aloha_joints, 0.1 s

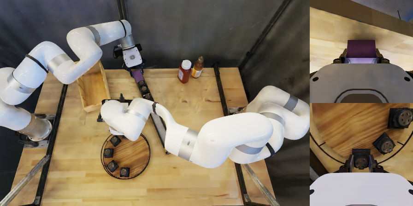R joints 52 69 -77 96 67 80 66, -58 75 87, 0 1 -100, 5 100 1, 32. L joints 30 62 29 115 -60 90 -39, 325 27 27, -63 -22 -74, 34 -94 0, 54. Camera -285 -63 890, 43 -1 -90, -4 -100 -1
[0.524, 1.075, 0.509, 2.008, -1.051, 1.564, -0.685, 0.61, 0.899, 1.198, -1.344, 1.683, 1.166, 1.390, 1.159, 0.37]

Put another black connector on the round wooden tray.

[0.524, 1.075, 0.509, 2.008, -1.051, 1.564, -0.685, 0.14, 0.900, 1.221, -1.323, 1.668, 1.185, 1.363, 1.151, 0.00]
